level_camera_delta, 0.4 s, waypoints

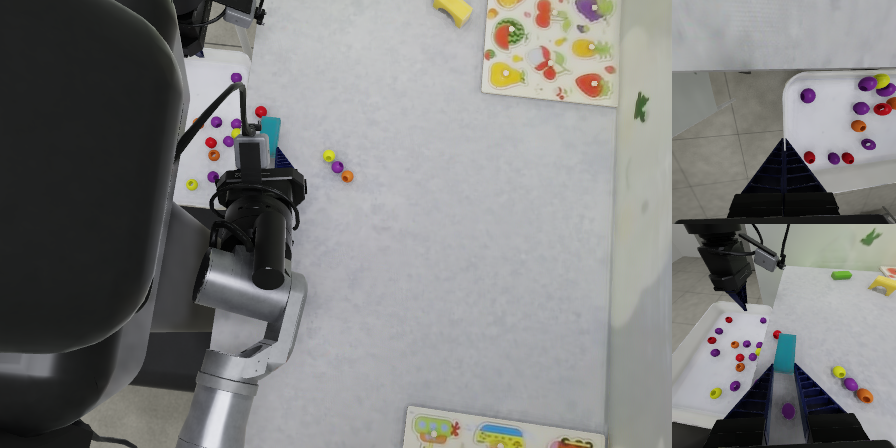R -104 878 266, -5 58 81, 100 0 6, 30. L -226 949 461, 7 99 -13, -11 -13 -99, 2. Camera 923, 0 98 17, 100 0 0

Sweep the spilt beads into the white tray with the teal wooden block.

R554497478501520500470 L500500500500500500498
